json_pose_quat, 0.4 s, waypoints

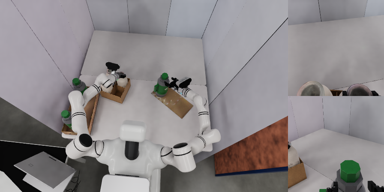R 567 -201 282, 70 54 -47, 61 -79 -1, 62. L 623 175 226, 67 -13 -73, -19 -98 -1, 51. Camera -128 -49 1354, 46 2 -89, 9 -100 2
{"right": {"position": [0.567, -0.201, 0.282], "rotation": [0.169, -0.813, -0.274, -0.485], "gripper": 0.062}, "left": {"position": [0.623, 0.175, 0.226], "rotation": [0.032, 0.925, -0.091, 0.368], "gripper": 0.051}}

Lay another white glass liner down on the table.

{"right": {"position": [0.566, -0.201, 0.283], "rotation": [0.162, -0.814, -0.275, -0.486], "gripper": 0.063}, "left": {"position": [0.623, 0.174, 0.226], "rotation": [0.033, 0.925, -0.092, 0.368], "gripper": 0.010}}
